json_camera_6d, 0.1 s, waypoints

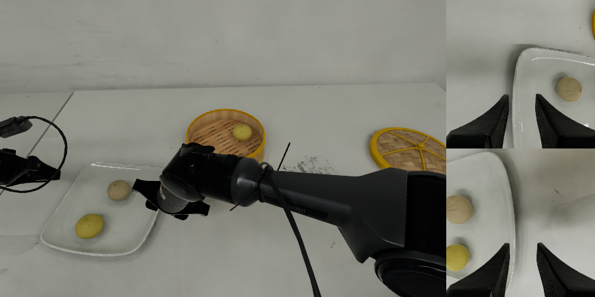R -119 123 514, -34 43 84, 91 38 17, 30. L -389 59 542, 40 25 88, 91 -18 -36, 29. Camera 513, -2 -69 -72
{"right": {"position": [-0.119, 0.123, 0.514], "rotation": [0.243, -0.820, 0.519, 0.909, 0.379, 0.174], "gripper": 0.030}, "left": {"position": [-0.389, 0.059, 0.542], "rotation": [-0.065, -0.951, 0.302, 0.915, -0.178, -0.362], "gripper": 0.029}}

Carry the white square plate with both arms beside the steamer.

{"right": {"position": [-0.128, 0.099, 0.497], "rotation": [0.249, -0.828, 0.503, 0.884, 0.406, 0.233], "gripper": 0.030}, "left": {"position": [-0.395, 0.054, 0.537], "rotation": [-0.057, -0.956, 0.288, 0.925, -0.159, -0.346], "gripper": 0.030}}
